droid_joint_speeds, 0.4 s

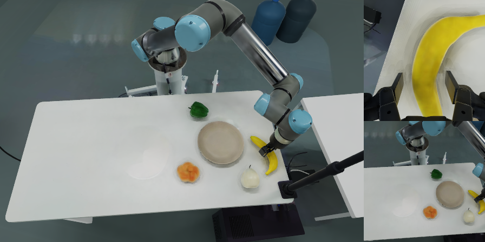R joints 151 -138 -66 -66 90 199, 620 -487 23, 0 1 -100, -74 -67 0, 64. Camera 297 -934 970, -10 47 -88, 97 23 2

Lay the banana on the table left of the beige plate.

[0.01, 0.17, 0.19, -0.35, -0.02, 0.01, 0.01]
